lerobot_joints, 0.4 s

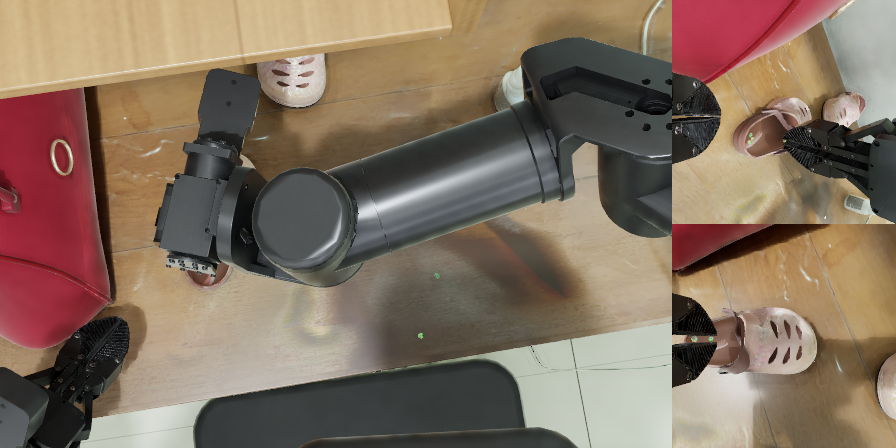R joints -75 -7 100 -103 -161 -29 -75, 323 142 85, 5 11 -99, -34 -93 -12, 5. L joints 73 45 26 -141 28 13 -14, 241 246 88, 62 -48 -62, -62 -79 0, 0. Camera 160 30 1069, 16 -2 -99, -15 -99 0
{"right_j1.pos": -75.0, "right_j2.pos": -6.6, "right_j3.pos": 100.2, "right_j4.pos": -102.8, "right_j5.pos": -160.7, "right_j6.pos": -29.4, "right_j7.pos": -75.0, "right_grip.pos": 5, "left_j1.pos": 73.2, "left_j2.pos": 45.1, "left_j3.pos": 25.8, "left_j4.pos": -140.9, "left_j5.pos": 27.6, "left_j6.pos": 13.0, "left_j7.pos": -13.9, "left_grip.pos": 0}

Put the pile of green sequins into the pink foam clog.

{"right_j1.pos": -71.7, "right_j2.pos": -4.1, "right_j3.pos": 102.3, "right_j4.pos": -96.4, "right_j5.pos": -159.4, "right_j6.pos": -27.0, "right_j7.pos": -71.4, "right_grip.pos": 5, "left_j1.pos": 73.2, "left_j2.pos": 45.1, "left_j3.pos": 25.8, "left_j4.pos": -140.9, "left_j5.pos": 27.6, "left_j6.pos": 13.0, "left_j7.pos": -13.9, "left_grip.pos": 0}
